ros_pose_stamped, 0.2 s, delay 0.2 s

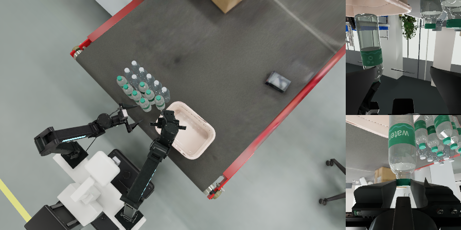R 516 -44 372, 64 51 -58, -61 79 3, 27. L 419 103 265, 90 -43 -8, 43 90 0, 83. Camera 345 -237 1488, 16 16 -97, 71 -71 0
right_pose: {position: {x: 0.5155, y: -0.0436, z: 0.3723}, orientation: {x: -0.280, y: 0.842, z: 0.161, w: 0.431}}
right_gripper: {position: 0.0269}
left_pose: {position: {x: 0.4195, y: 0.1031, z: 0.2649}, orientation: {x: 0.162, y: 0.716, z: -0.148, w: 0.662}}
left_gripper: {position: 0.0829}

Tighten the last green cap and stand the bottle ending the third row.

right_pose: {position: {x: 0.4924, y: 0.0147, z: 0.3887}, orientation: {x: -0.377, y: 0.789, z: 0.212, w: 0.437}}
right_gripper: {position: 0.0000}
left_pose: {position: {x: 0.4345, y: 0.0623, z: 0.2670}, orientation: {x: 0.150, y: 0.712, z: -0.151, w: 0.669}}
left_gripper: {position: 0.0838}
